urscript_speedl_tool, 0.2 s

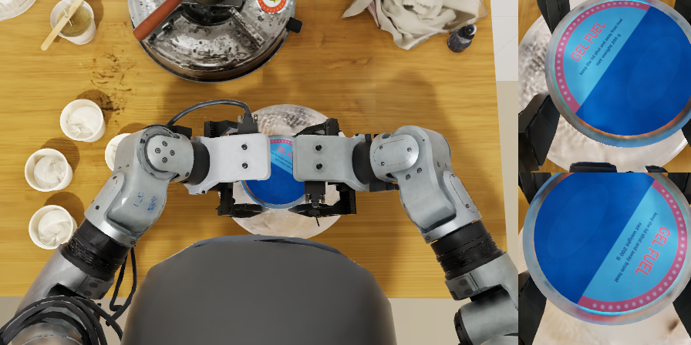R 46 720 119, -70 72 -1, 0 1 100, 78. L 3 716 119, 70 72 0, 0 0 -100, 80. Camera 774, 0 99 17, 100 0 0

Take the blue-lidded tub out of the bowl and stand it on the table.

speedl(in_tool([-0.023, -0.045, -0.096, -0.10, 0.00, 0.10]), a=5) # right
rq_move(70) # right
speedl(in_tool([0.097, 0.043, 0.021, -0.09, 0.01, 0.12]), a=5) # left
rq_move(69) # left
